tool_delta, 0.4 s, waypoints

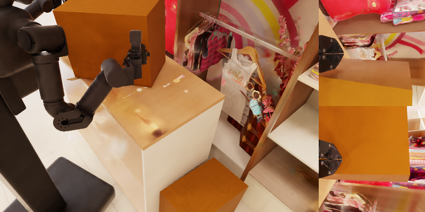R -80 609 1038, 4 22 97, 100 0 -4, 0. L -383 618 1470, 96 21 -16, -17 0 -99, 0. Camera 1457, 1 70 72, 100 -2 0

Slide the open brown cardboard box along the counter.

R508506529501500500500 L497530496501500499500
